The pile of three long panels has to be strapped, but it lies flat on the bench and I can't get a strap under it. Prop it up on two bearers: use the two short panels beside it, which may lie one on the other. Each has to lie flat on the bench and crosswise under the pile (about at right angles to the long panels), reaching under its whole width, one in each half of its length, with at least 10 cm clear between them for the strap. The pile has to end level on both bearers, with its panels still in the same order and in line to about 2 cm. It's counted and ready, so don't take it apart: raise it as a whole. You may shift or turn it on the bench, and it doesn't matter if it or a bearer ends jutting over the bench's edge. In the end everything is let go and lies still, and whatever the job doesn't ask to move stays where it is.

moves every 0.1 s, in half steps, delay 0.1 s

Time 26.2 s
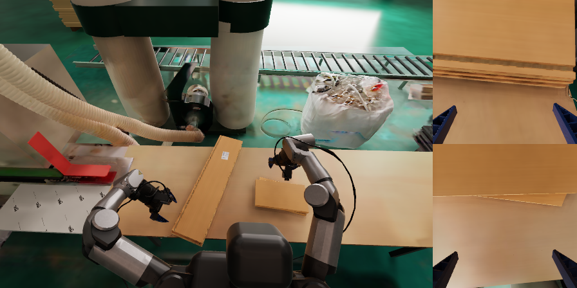C550 R590732401503599517401500516102e591661321 L439748341559579482483490402102e403664294

L478514377460432460500e449526389
L495508376458428454500e458530377
L511500386457428450500e472532373
L523492407460430447500e484536374
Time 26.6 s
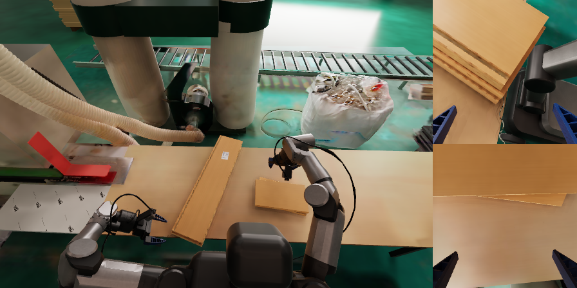C550 R590732401503599517401500516102e591660321 L438749315588548505529456415102e395671268

L533484432469436445500e495538386
L528480452475446453500e506530403
L522482467481458464500e509522426
L513490482490474478500e508514455
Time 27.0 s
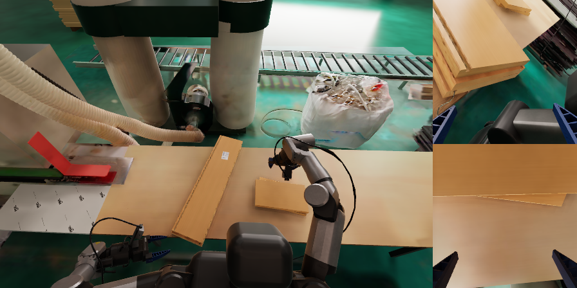C550 R590732401503599517401500516102e591660321 L443745306592523531538434436102e394676251

L504498492495490491500e503506482
hold
hold
hold
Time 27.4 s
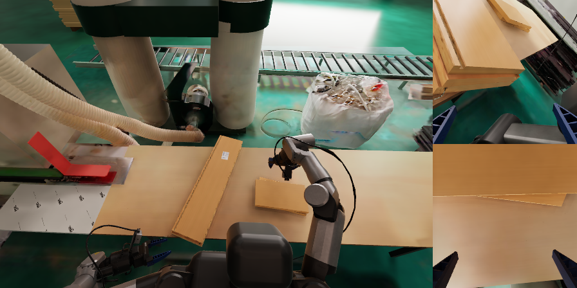C550 R590732401503599517401500516102e591660321 L444745305592521534538431438102e395678245

hold
L502506496495494497500e501504492
L511518488487480490500e508516465
L527532483478464479500e518532437
L546540481470450465500e532548415
L567540484464444455500e546558404
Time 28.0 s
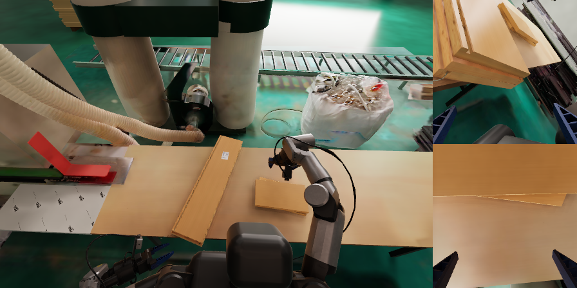C550 R590732401503599517401500516102e591660321 L448751303584515552540418459102e399684235

L583530492463444448500e559564404
L592516503465448444500e566564413
L590504513470458444500e567560430
L573494518481470454500e558550451
